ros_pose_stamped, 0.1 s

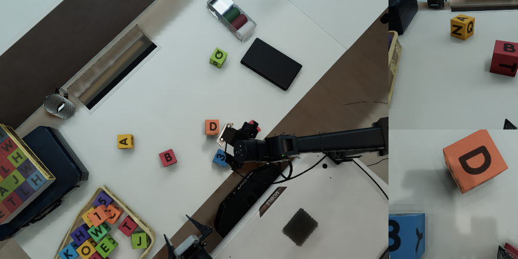R 302 -35 102, 48 14 -87, 29 -96 0, 75. L 241 288 111, 96 -8 -25, -8 -100 -2, 88. Camera 321 131 1059, 11 -11 -99, -71 -70 0
right_pose: {position: {x: 0.3023, y: -0.0351, z: 0.1017}, orientation: {x: -0.956, y: -0.140, z: -0.254, w: 0.038}}
right_gripper: {position: 0.0749}
left_pose: {position: {x: 0.2408, y: 0.2884, z: 0.1111}, orientation: {x: 0.790, y: -0.038, z: 0.612, w: 0.019}}
left_gripper: {position: 0.0878}

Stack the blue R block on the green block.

right_pose: {position: {x: 0.2848, y: -0.0218, z: 0.0978}, orientation: {x: -0.959, y: -0.134, z: -0.249, w: 0.032}}
right_gripper: {position: 0.0755}
left_pose: {position: {x: 0.2408, y: 0.2885, z: 0.1112}, orientation: {x: 0.790, y: -0.038, z: 0.612, w: 0.019}}
